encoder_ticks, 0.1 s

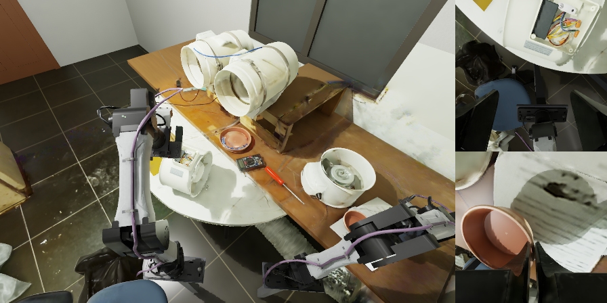R joints -72 106 79 -59 -27 -34, 159 -500 61, 45 8 -89, -51 -79 -33, 5. L joints 12 85 109 -87 6 9, 274 254 281, 46 0 -89, 2 -100 2, 87. Camera -120 34 827, 62 2 -78, 6 -100 2
1233,3249,2950,1374,1741,1660,5,2181,3021,3292,1056,2114,2150,87

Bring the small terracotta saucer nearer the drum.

1234,3242,2940,1380,1741,1667,0,2181,3021,3292,1056,2114,2150,87
